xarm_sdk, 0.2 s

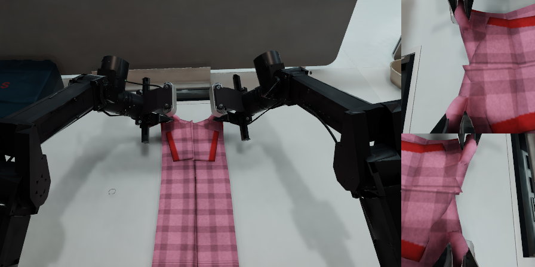R 577 -70 56, 30 70 -65, 89 4 46, 13. L 581 56 58, 31 -72 -62, -89 2 -46, 12. Camera -32 9 606, 71 -4 -71, -6 -100 0
right.set_servo_cartesian([576.7, -70.5, 56.1, 144.8, -37.8, 116.2])
right.set_gripper_position(126)
left.set_servo_cartesian([580.7, 56.1, 58.0, -143.5, -39.3, -116.2])
left.set_gripper_position(118)

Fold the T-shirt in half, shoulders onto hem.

right.set_gripper_position(0)
left.set_servo_cartesian([579.8, 54.4, 59.0, -143.4, -39.5, -116.2])
left.set_gripper_position(0)
